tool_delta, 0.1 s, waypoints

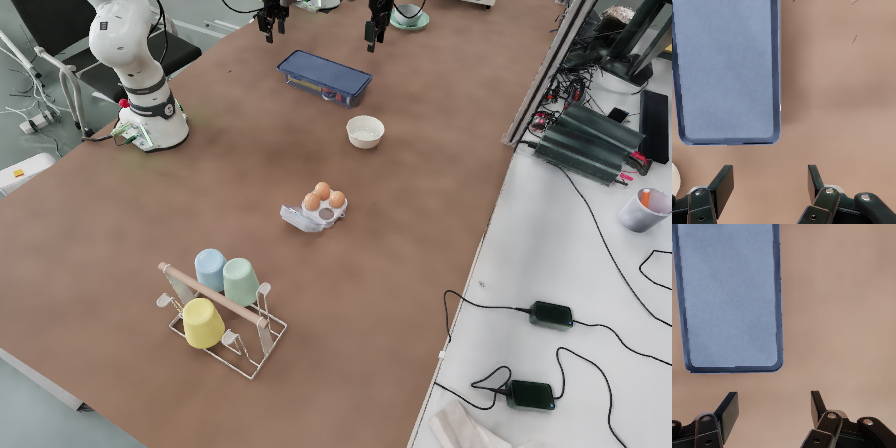R -169 662 1232, 0 100 0, -48 0 -88, 65. L 157 665 1206, 0 100 0, 47 0 88, 65. Camera 848, 3 81 59, 100 -4 0

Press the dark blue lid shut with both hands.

R500500499500500501500 L500499499500500500499
